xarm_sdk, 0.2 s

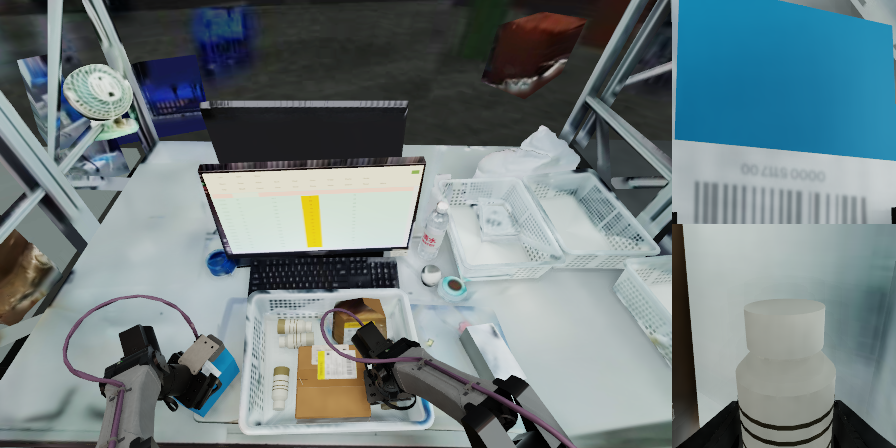R 196 -126 31, 11 -6 -99, 9 -99 7, 37. L 209 285 86, 33 -25 -91, -53 -85 4, 60. Camera -55 -6 880, 68 0 -73, -1 -100 0
right.set_servo_cartesian([196.3, -126.2, 31.2, 175.7, -5.8, 5.5])
right.set_gripper_position(349)
left.set_servo_cartesian([209.4, 285.1, 85.7, 177.5, -24.3, -31.0])
left.set_gripper_position(573)

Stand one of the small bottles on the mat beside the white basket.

right.set_servo_cartesian([194.6, -127.7, 29.2, 175.5, -5.2, 5.6])
right.set_gripper_position(301)
left.set_servo_cartesian([218.7, 285.2, 73.3, 179.0, -27.6, -32.2])
left.set_gripper_position(514)
